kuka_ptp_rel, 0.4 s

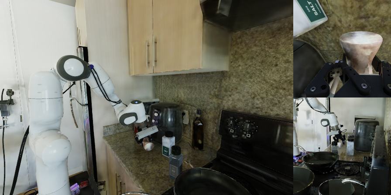R joints 14 3 -10 -144 21 164 -89, 540 27 73, 30 11 -95, -91 33 -25, 58. Camera 27 -648 530, 61 78 -14, 79 -62 -2

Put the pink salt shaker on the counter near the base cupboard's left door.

PTP_REL {A1 0.24, A2 -0.09, A3 -0.20, A4 -0.04, A5 -0.05, A6 -0.01, A7 0.07}
GRIP(18.7)
